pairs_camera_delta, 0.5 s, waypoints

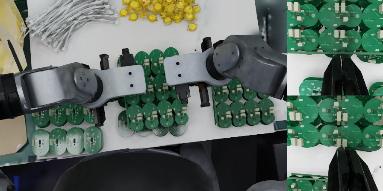R 83 -26 695, -40 20 90, -15 -98 15, 0. L -42 -2 690, 39 9 92, 16 97 -16, 0. Camera 726, 0 -15 -99

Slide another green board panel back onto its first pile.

R: position x=+14 y=+3 z=-1 rotation rx=-0.6 ry=-1.0 rz=+0.2 | L: position x=+21 y=-3 z=-2 rotation rx=+0.2 ry=+1.1 rz=+0.4
